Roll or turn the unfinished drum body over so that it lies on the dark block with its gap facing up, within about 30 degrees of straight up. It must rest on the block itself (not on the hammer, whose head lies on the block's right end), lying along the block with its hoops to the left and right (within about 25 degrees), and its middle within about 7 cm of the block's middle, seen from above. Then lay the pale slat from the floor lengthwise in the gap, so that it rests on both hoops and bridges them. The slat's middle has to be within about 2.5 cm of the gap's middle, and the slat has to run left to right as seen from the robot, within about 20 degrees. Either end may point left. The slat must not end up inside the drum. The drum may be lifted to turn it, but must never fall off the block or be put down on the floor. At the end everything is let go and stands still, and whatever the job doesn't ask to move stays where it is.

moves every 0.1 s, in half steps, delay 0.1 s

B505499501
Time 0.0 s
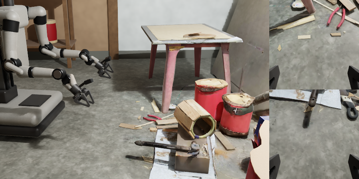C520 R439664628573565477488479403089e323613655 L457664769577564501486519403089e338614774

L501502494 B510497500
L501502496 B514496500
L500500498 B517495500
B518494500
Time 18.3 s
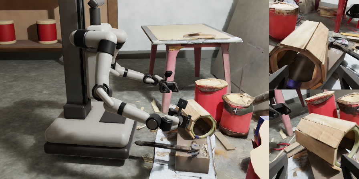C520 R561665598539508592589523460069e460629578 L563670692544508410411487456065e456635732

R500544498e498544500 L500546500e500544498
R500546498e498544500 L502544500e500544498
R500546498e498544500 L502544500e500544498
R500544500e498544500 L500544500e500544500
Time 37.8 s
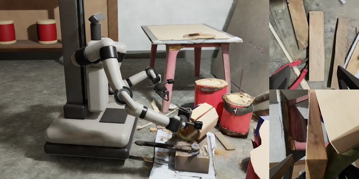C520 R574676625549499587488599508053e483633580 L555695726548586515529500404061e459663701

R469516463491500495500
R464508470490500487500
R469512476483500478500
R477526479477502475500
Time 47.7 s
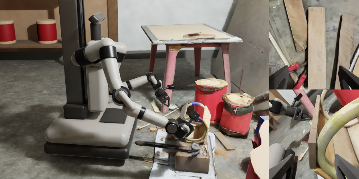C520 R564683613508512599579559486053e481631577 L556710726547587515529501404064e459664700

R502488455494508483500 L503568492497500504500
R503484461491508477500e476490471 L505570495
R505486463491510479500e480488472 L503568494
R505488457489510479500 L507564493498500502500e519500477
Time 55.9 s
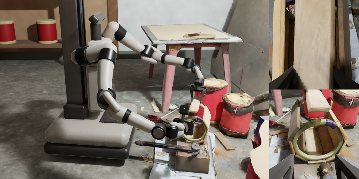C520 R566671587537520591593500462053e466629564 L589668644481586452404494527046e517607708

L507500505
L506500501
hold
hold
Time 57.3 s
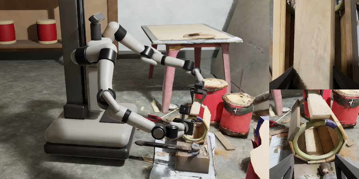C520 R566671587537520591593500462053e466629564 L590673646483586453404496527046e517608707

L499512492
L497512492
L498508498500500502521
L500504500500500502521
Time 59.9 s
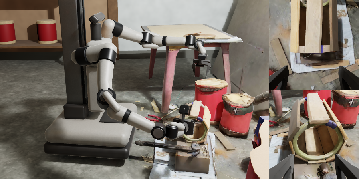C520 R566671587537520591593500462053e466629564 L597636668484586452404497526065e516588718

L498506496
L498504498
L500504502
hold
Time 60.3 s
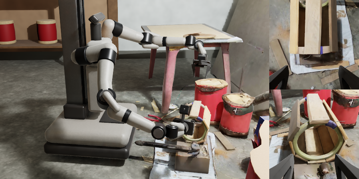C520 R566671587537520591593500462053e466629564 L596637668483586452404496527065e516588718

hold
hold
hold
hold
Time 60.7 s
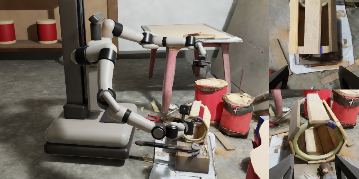C520 R566671587537520591593500462053e466629564 L596637668483586452404496527065e516588718

hold
hold
hold
hold
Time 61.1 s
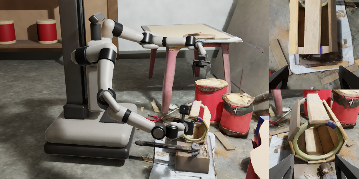C520 R566671587537520591593500462053e466629564 L596637668483586452404496527065e516588717

hold
hold
hold
hold
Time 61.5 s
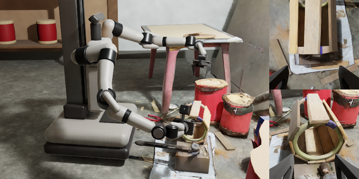C520 R566671587537520591593500462053e466629564 L596637668483586452404496527065e516588717

hold
hold
hold
hold
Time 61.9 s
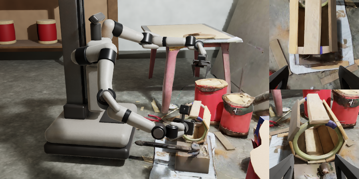C520 R566671587537520591593500462053e466629564 L596637668483586452404496527065e516588717

done
